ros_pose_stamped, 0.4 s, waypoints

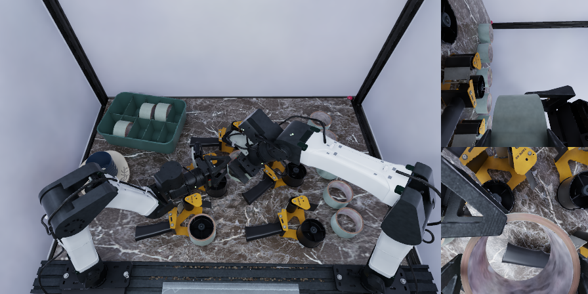R 286 -31 190, 29 40 -87, 79 -61 -2, 94. L 294 14 170, 50 -87 -2, 2 -2 100, 48. Camera -121 12 860, 57 3 -82, 2 -100 -2
right_pose: {position: {x: 0.2857, y: -0.0306, z: 0.1900}, orientation: {x: -0.870, y: -0.423, z: -0.225, w: 0.122}}
right_gripper: {position: 0.0936}
left_pose: {position: {x: 0.2935, y: 0.0141, z: 0.1701}, orientation: {x: 0.690, y: 0.189, z: 0.178, w: 0.676}}
left_gripper: {position: 0.0476}

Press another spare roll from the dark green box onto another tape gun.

right_pose: {position: {x: 0.2852, y: -0.0306, z: 0.1839}, orientation: {x: -0.870, y: -0.421, z: -0.225, w: 0.125}}
right_gripper: {position: 0.0946}
left_gripper: {position: 0.0323}
